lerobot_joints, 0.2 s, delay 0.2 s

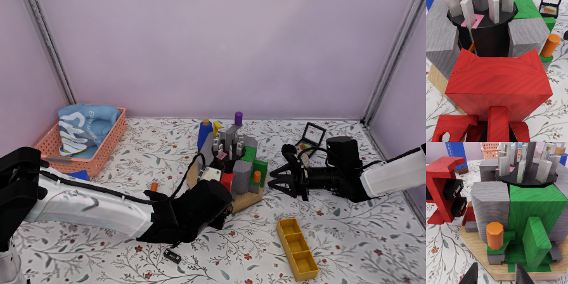R joints 20 106 45 28 -52 -25, 348 -141 102, 26 91 -32, 96 -27 0, 35. L joints -66 107 61 1 -38 -29, 278 16 106, 79 -30 -53, -36 -93 -1, 14. Camera -171 12 679, 76 2 -65, 2 -100 0
{"right_j1.pos": 20.1, "right_j2.pos": 105.8, "right_j3.pos": 45.0, "right_j4.pos": 28.2, "right_j5.pos": -52.1, "right_j6.pos": -24.9, "right_grip.pos": 37, "left_j1.pos": -65.9, "left_j2.pos": 106.6, "left_j3.pos": 61.5, "left_j4.pos": 1.2, "left_j5.pos": -37.9, "left_j6.pos": -28.8, "left_grip.pos": 15}

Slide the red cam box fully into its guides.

{"right_j1.pos": 20.1, "right_j2.pos": 105.8, "right_j3.pos": 45.0, "right_j4.pos": 28.2, "right_j5.pos": -52.1, "right_j6.pos": -24.9, "right_grip.pos": 38, "left_j1.pos": -66.2, "left_j2.pos": 106.0, "left_j3.pos": 60.6, "left_j4.pos": 2.1, "left_j5.pos": -40.4, "left_j6.pos": -30.2, "left_grip.pos": 0}
